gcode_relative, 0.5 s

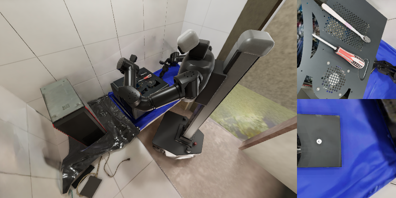R 400 -449 23, 35 30 -89, 64 -77 -1, 6. L 468 23 312, 0 -63 -78, -100 0 0, 92. Camera 15 706 944, 29 -58 -76, -89 -45 1

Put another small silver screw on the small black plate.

T1 G91 G1 X3.0 Y-0.6 Z-2.0 A-0.1 B0.0 C-0.2 S21.3
T2 G91 G1 X0.0 Y0.0 Z0.0 A0.0 B0.0 C0.0 S92.4
